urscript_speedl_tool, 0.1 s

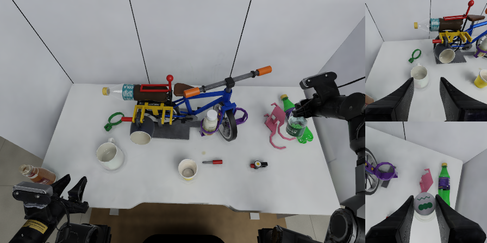R 377 554 370, -3 80 59, 95 -16 26, 31. L -295 558 134, 13 49 86, 99 -1 -14, 40. Camera 850, -1 87 49, 100 1 0

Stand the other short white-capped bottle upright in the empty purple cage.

speedl(in_tool([0.082, -0.074, 0.042, 0.25, 0.06, -0.11]), a=5) # right
rq_move(213) # right
speedl(in_tool([0.000, 0.000, 0.000, 0.00, 0.00, 0.00]), a=5) # left
rq_move(154) # left
